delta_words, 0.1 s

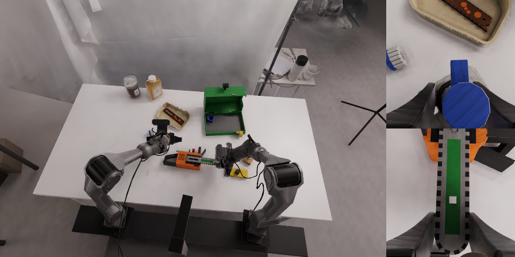R 133 1004 402, -48 87 8, 14 -1 99, 32. L -128 956 521, 1 80 60, 100 1 -3, 35. Camera 1059, 0 86 51, 100 -1 0

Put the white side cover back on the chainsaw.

R right 0 tipaway 0 close 32 L right 45 up 32 near 23 tipaway 1 cw 10 close 35
